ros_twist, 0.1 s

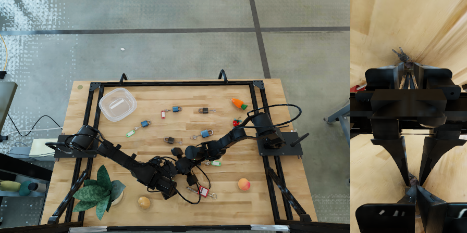R -140 25 18, -38 76 -53, 89 45 1, 0. L -153 49 12, 18 -35 -92, 90 44 1, 16. Camera -312 10 1037, 42 0 -91, -1 -100 -1

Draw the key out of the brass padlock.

right_twist: {linear: {x: 0.000, y: 0.000, z: 0.000}, angular: {x: 0.00, y: 0.00, z: 0.00}}
right_gripper: {position: 0.000}
left_twist: {linear: {x: -0.001, y: 0.009, z: 0.000}, angular: {x: 0.00, y: 0.00, z: 0.00}}
left_gripper: {position: 0.003}
